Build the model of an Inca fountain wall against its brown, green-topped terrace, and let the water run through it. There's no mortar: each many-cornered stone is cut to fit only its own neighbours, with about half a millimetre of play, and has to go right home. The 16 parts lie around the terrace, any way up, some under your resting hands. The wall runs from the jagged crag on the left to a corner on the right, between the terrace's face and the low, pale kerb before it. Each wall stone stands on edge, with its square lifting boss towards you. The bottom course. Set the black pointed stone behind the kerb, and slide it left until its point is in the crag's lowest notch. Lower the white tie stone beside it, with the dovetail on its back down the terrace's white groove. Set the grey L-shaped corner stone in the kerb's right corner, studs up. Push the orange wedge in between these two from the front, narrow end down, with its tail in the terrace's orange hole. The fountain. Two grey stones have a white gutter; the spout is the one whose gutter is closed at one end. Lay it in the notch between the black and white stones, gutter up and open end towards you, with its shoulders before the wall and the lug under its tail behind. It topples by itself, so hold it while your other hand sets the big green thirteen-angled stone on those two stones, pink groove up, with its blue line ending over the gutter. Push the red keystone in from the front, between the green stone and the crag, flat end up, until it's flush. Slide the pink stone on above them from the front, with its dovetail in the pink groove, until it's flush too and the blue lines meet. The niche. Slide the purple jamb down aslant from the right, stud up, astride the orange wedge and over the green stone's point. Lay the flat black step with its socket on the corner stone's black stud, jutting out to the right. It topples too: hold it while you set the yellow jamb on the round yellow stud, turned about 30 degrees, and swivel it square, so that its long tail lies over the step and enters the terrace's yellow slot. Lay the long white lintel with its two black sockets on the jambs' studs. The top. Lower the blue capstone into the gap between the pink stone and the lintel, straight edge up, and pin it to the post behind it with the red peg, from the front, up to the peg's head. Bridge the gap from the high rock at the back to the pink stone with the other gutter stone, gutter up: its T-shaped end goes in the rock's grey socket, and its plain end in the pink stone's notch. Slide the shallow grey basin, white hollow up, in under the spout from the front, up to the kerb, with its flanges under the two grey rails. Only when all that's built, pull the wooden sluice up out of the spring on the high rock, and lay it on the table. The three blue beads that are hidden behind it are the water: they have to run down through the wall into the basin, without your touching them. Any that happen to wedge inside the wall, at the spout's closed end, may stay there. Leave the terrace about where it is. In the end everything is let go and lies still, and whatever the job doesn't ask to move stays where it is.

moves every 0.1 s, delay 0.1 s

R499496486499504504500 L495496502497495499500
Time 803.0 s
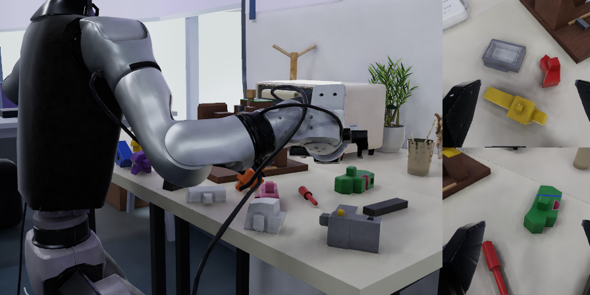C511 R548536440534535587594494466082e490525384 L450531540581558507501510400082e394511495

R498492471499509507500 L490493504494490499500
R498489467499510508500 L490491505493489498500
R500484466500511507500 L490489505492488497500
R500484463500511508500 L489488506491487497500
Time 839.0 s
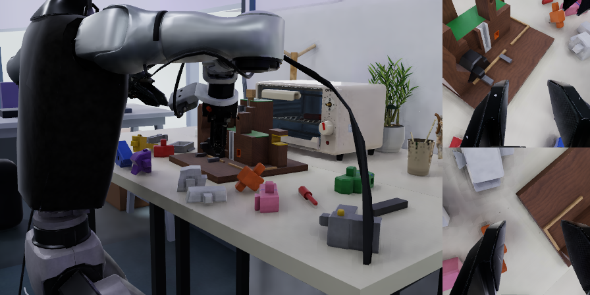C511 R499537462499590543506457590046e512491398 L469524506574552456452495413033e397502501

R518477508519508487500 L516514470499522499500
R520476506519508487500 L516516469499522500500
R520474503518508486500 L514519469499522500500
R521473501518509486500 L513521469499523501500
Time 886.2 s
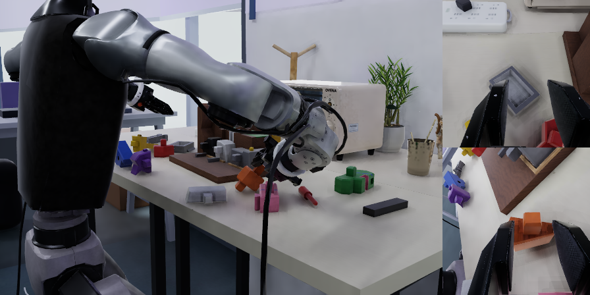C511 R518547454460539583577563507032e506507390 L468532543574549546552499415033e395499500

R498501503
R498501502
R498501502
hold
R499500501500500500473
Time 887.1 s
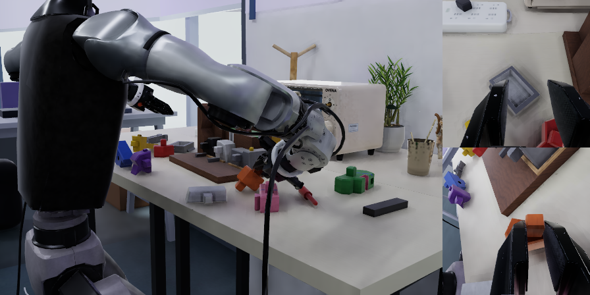C511 R518548455460539583577563508014e506508391 L468532543574549546552499415033e395499500

R500500499500500500493
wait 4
R500494500 L499504495505506501500
R500488500 L499508490510512502500
R495482503503503504490 L501511477512516501500
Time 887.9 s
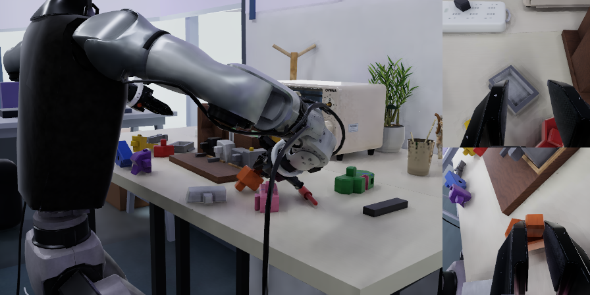C511 R517547455460539583577563508014e506507390 L467533542576548544550501413033e394499500

R490478507507507507490 L503512466510517500500
R488480508508508508490 L505510465508514499500
R482479511509508508490 L506507463507513498500
R478476514509508507490 L507507460505513497500
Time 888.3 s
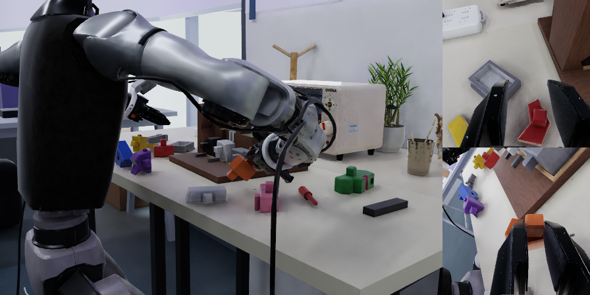C511 R514543456463532587573569505014e504506386 L468536533582544536534511407033e391501496

R473474515510509508490 L506508455505513497500
R482479512507506505490 L505505468503509498500
R481480513508506505490 L504503467503509498500
R479481514507507506490 L504503463502509497500
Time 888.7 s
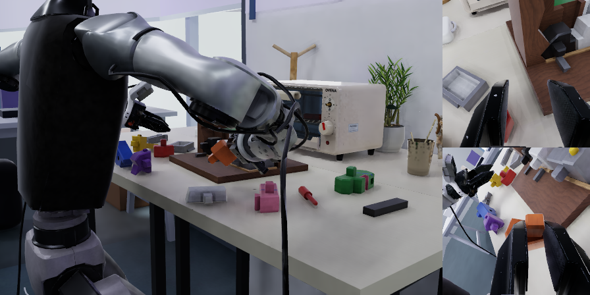C511 R506537459468522592567574505014e501506381 L469538521587540527523516404033e389503493

R472479515509508508490 L505504455502512496500
R481483512507506505490e490513495 L504503467502509497500
R486487512507506505490e490518497 L504502466501509497500e495509490
R489490513507507506490 L503501461501509496500e495510489
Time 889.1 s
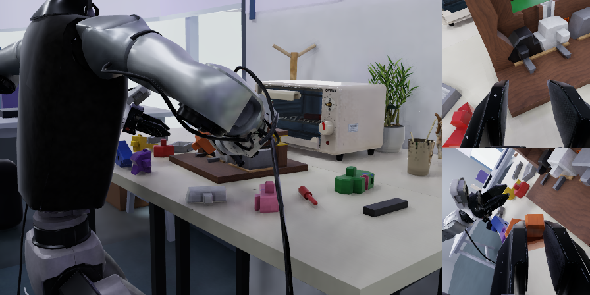C511 R498532463475513596561579505014e498509379 L471539510591536519513518403033e388504491

R487490513508507506490 L504501452501511495500
R491492509506505504490 L503501464501509497500
R495495505504503502490 L503498464500509496500
R497498502 L502497460500511495500
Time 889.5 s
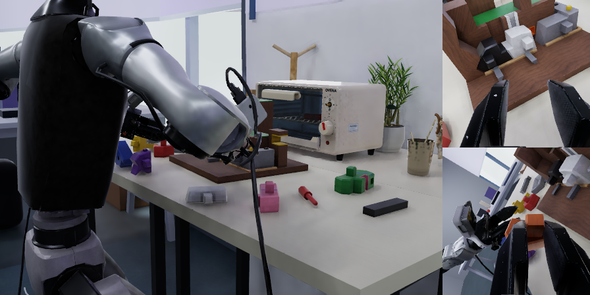C511 R495530467482505598556583506014e496514379 L472539498594531510504521402033e386507488

R497499501 L503495453500513493500
R497499501 L502497464500510495500
R497499501e495507500 L501495467499509495500
R497500500e494508500 L501494470499509495500
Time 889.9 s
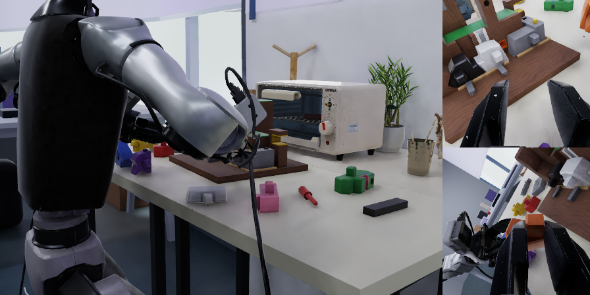C511 R495530467483504598556583506014e495515379 L473538488597526501495523403033e386509486

L501493469498510494500
L501494473498509494500
L501494476498508495500
L500497483498505497500
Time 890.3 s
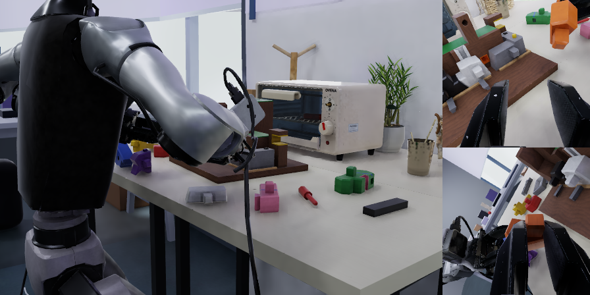C511 R494530467482504598556583507014e494516379 L473536481598520492487524404033e386510486

L500497485498505497500
L500496486498506496500
L500496485498507495500
Re496506500 L500496485498508495500
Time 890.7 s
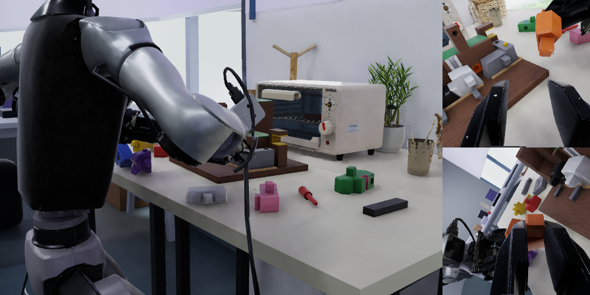C511 R494530467482504598556583507014e494517379 L474535478598516487483526405033e387511485

Re495507501 L500495485498508494500
L499496487498506496500
L499498489497504498500
L499499491497502499500
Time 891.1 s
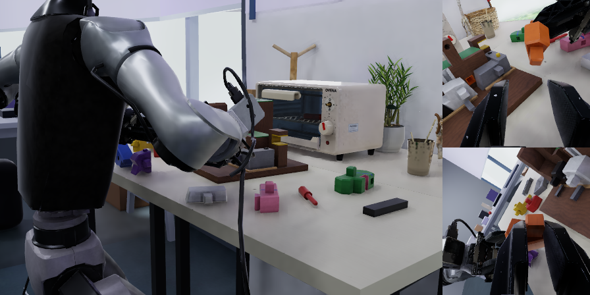C511 R494530467482503598556583507014e493518379 L474534475597511480478527406033e387512486

L499499493497502499500
L499499493497501499500
L499499493
L499499495
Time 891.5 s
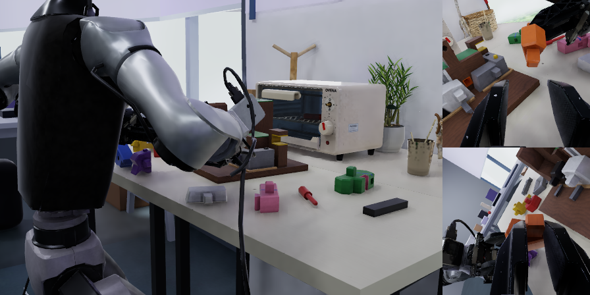C511 R494530467482504598556583507014e493518379 L474534474597510479477526406033e387512486

L500498497
hold
hold
hold
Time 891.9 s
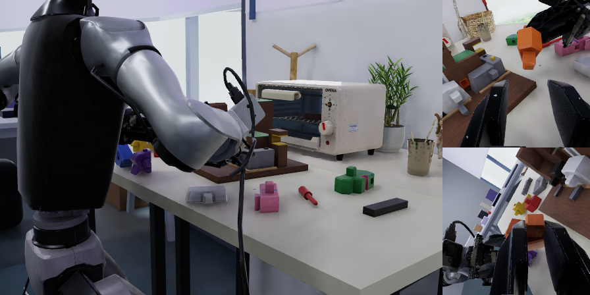C511 R494530467482504598556583507014e493518379 L474533473597510478476525406033e388513486

hold
L509502497500501500500
L516504495501502500500
L516505494
L513507495
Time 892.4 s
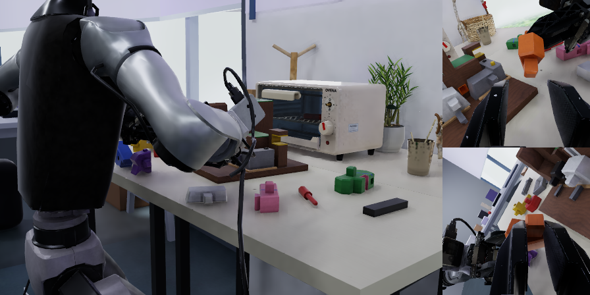C511 R494530467482504598556583507014e493518379 L478533472597508477476526406033e390516486

L511505496
L511504496
L509504496
L506503498
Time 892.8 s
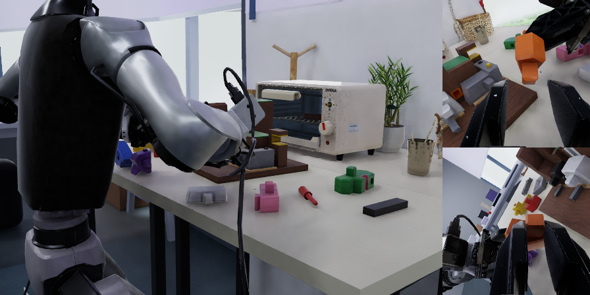C511 R494530467482504598556583507014e493518379 L482534471597509477475526407033e393520486

L506502498
L507502498
L509502498
L506502498
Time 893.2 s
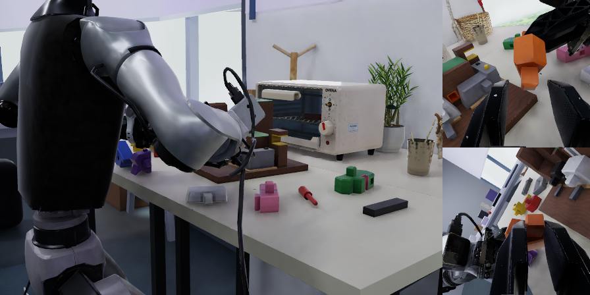C511 R494530467482504598556583507014e493518379 L484534470597509477475525407033e395522487

L504502499
L502502500
L502501500
L501500500501500499473
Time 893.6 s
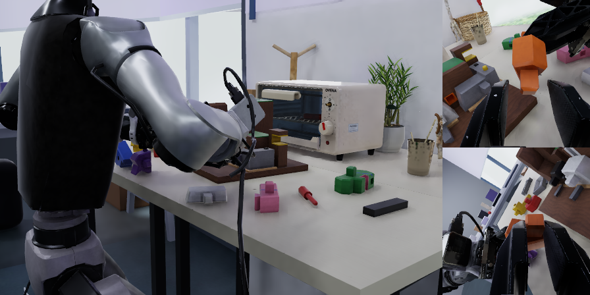C511 R494530467482504598556583507014e493518379 L485535470597510476475525407033e396523487

L501500501501500499473
L501501501500500500484
L500500500500500500493
L500500500500500500493
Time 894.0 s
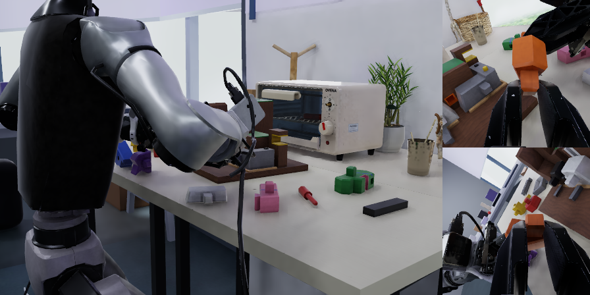C511 R494530467482504598556583507014e493518379 L485535470597509477475526407014e396523487

L500500500500500500493
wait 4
R500500500500500500520
R500500500500500500520
R500500500500500500515
hold
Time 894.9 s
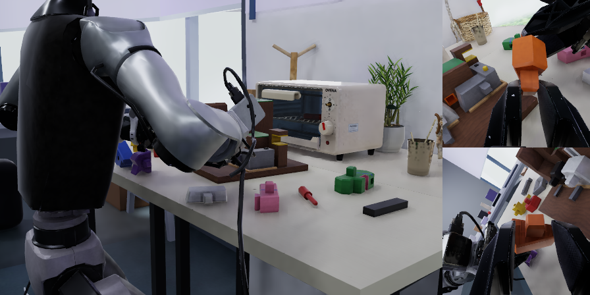C511 R494530467482504598556583507031e493518379 L485535470597509477475526407014e396523487

hold
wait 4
R501500496
R502499493
R504499483
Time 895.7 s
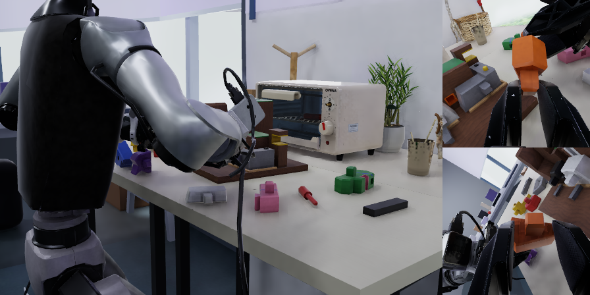C511 R494530467482504598556583507032e492517378 L485535470597509477475526407014e396523486

R505497476
R506496472 L494497508498496500490
R507493473 L487495515495491500490
R517491474500502498500 L490493519493487499490
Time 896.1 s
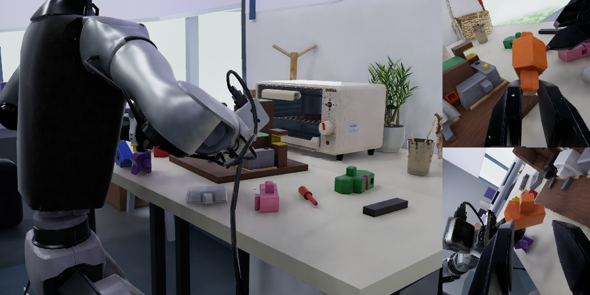C511 R495531458482505598555583505032e490512373 L484536471597510479477525406014e395523486

R527490475497504497500e495479488 L498491517492487498490
R533491478496506496500e496482491 L503492515493488499490
R535492478495507496500 L503497514492488501490
R538494478494508495500 L503498515492487502490
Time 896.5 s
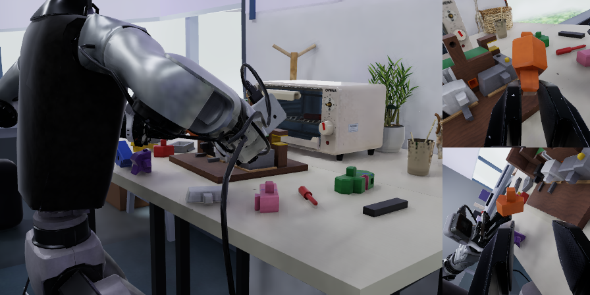C511 R504529448488511599558581498032e489503369 L483533477599508494493517402014e392522483

R540495477493510495500 L502499515492487502490
R541496477493510495500 L502501514492487502490
R541497477493510495500e498496498 L502502514492487502490
R542497477494509495500e498503499 L502502514491488503490
